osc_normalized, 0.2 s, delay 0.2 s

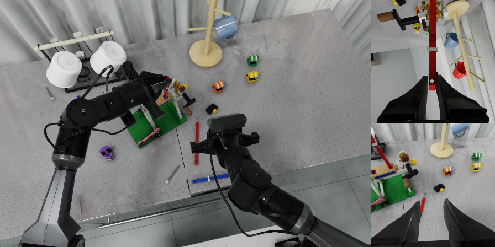R 357 -128 193, 80 -1 -59, -2 -100 -1, 32. L 482 -13 253, 45 -82 -36, 89 38 24, 10. Camera 141 -2 759, 39 -7 -92, -20 -98 -1

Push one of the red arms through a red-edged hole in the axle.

[0.000, 0.000, 0.000, 0.000, 0.000, 0.000, 0.35, 0.004, 0.002, -0.024, 0.000, 0.000, 0.000, 1.00]
